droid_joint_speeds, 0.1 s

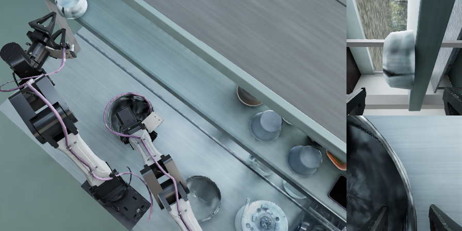R joints 70 180 139 -37 17 69, 236 307 48, 33 8 -94, 0 -100 -9, 39. L joints 77 121 65 54 61 90, 261 649 444, 97 26 -2, -1 -3 -100, 77. Camera 44 13 1305, 24 20 -95, 64 -77 0

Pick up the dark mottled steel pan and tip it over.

[0.00, 0.00, 0.00, 0.00, 0.00, 0.00, 0.61, 0.00, 0.00, 0.00, 0.00, 0.00, 0.00, 0.12]
